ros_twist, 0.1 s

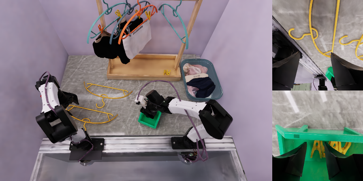R 191 -69 43, 21 49 -85, 93 -36 2, 41. L 184 386 138, -1 -1 -100, 94 -33 -1, 69. Camera -192 22 954, 52 -2 -85, -2 -100 1

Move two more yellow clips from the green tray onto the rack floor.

right_twist: {linear: {x: -0.001, y: -0.001, z: -0.006}, angular: {x: 0.00, y: 0.00, z: 0.00}}
right_gripper: {position: 0.040}
left_twist: {linear: {x: 0.000, y: 0.000, z: 0.000}, angular: {x: 0.00, y: 0.00, z: 0.00}}
left_gripper: {position: 0.070}
